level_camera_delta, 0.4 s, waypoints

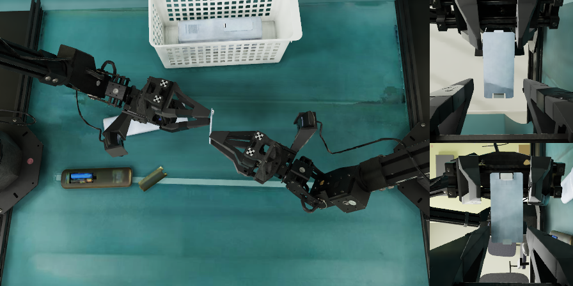R 4 675 194, -87 2 49, 1 100 -1, 27. L -26 676 233, 94 0 -33, 0 100 0, 40. Camera 809, 0 96 26, 100 0 0

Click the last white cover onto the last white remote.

R500500500500500500494 L506500498501501500499
